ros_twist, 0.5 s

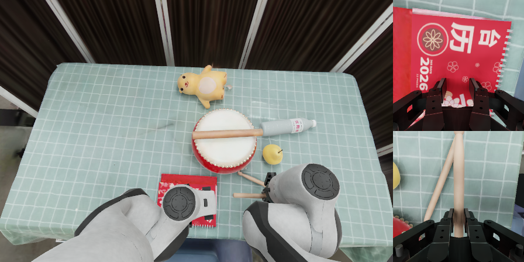R 344 -233 98, 0 -1 -100, -100 -8 0, 15. L 289 23 29, 2 -2 -100, -98 -18 -2, 36. Camera 262 -3 827, 36 3 -93, 11 -99 1

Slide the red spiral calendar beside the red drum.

right_twist: {linear: {x: 0.000, y: 0.000, z: 0.000}, angular: {x: 0.00, y: 0.00, z: 0.00}}
right_gripper: {position: 0.000}
left_twist: {linear: {x: 0.001, y: -0.012, z: -0.001}, angular: {x: 0.00, y: 0.00, z: 0.00}}
left_gripper: {position: 0.036}
